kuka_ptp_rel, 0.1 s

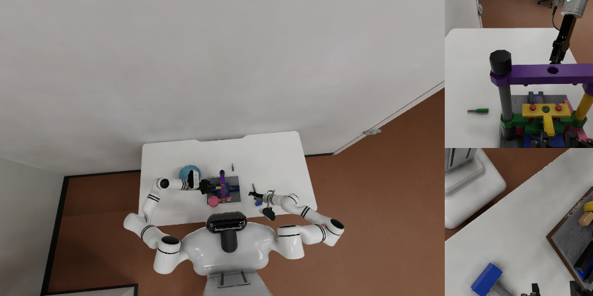R joints 1 71 48 114 59 -42 73, 223 -190 89, 24 41 -88, 53 70 47, 43. L joints -25 -87 112 83 -98 -69 73, 293 73 174, -1 -72 -69, -100 1 1, 25. Camera 74 11 1396, 36 -2 -93, -10 -100 -1

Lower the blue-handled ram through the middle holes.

R: PTP_REL {A1 0.46, A2 0.12, A3 -0.63, A4 1.52, A5 -3.51, A6 -1.93, A7 0.17}
R: GRIP(47.7)
L: GRIP(26.4)
